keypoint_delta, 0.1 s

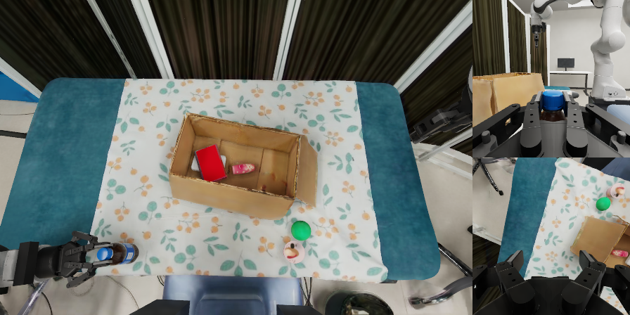R 391 452 226, 0 100 0, -96 0 -27, 80. L -332 669 1, 99 -11 13, 13 0 -99, 29. Camera 839, -1 93 36, 100 1 0

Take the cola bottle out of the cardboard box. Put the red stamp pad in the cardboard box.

R478527485505501498495500500 L500509501496504528503504472
